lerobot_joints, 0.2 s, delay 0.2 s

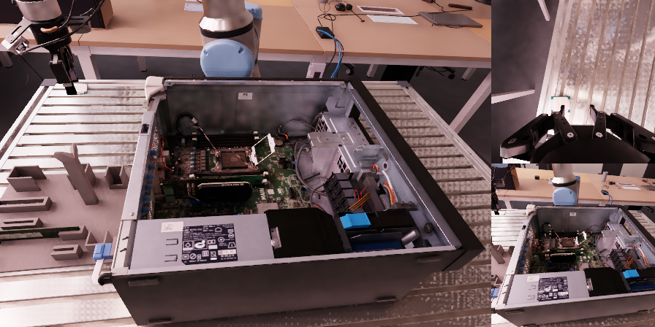R joints -13 -80 128 -136 -90 -24, 32 -450 42, 0 0 -100, 98 19 0, 60. Camera 770 -91 483, -69 13 -72, 11 99 7
{"j1.pos": -13.3, "j2.pos": -80.5, "j3.pos": 128.1, "j4.pos": -136.4, "j5.pos": -89.8, "j6.pos": -24.5, "grip.pos": 68}

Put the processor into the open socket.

{"j1.pos": -18.5, "j2.pos": -76.3, "j3.pos": 128.5, "j4.pos": -141.0, "j5.pos": -90.0, "j6.pos": -30.5, "grip.pos": 69}
